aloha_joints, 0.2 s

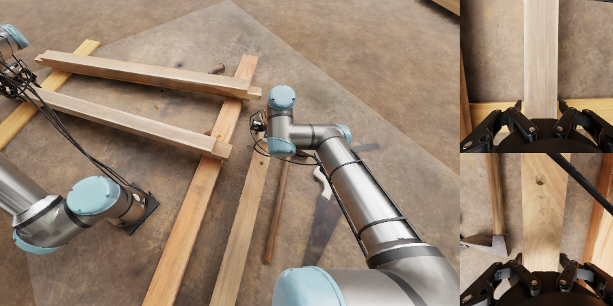R joints 127 -44 67 -125 -93 16, 583 161 72, 20 8 -98, -36 93 0, 87. L joints 166 -47 67 -110 -90 -34, 64 1187 79, 0 -1 -100, -94 -33 0, 88. Camera 153 30 761, 34 27 -90, 62 -79 0
[2.890, -0.825, 1.177, -1.918, -1.572, -0.596, 1.00, 2.220, -0.767, 1.170, -2.182, -1.630, 0.274, 0.99]

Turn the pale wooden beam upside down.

[2.891, -0.828, 1.170, -1.909, -1.572, -0.596, 1.00, 2.220, -0.775, 1.169, -2.178, -1.632, 0.274, 1.00]
